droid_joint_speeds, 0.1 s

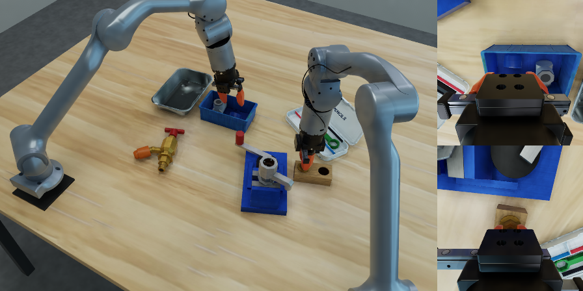R joints 36 124 -90 55 0 -81, 333 -172 51, 0 0 -100, 90 44 0, 20. L joints -35 136 -124 66 -4 143, 427 79 89, 11 -18 -98, 0 98 -18, 45. Camera -380 -279 863, 61 30 -74, 45 -89 0

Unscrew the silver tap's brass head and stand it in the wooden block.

[0.00, -0.01, 0.01, -0.01, 0.00, 0.00, 0.63, 0.06, -0.44, 0.82, -0.47, -0.18, -0.23, 0.40]
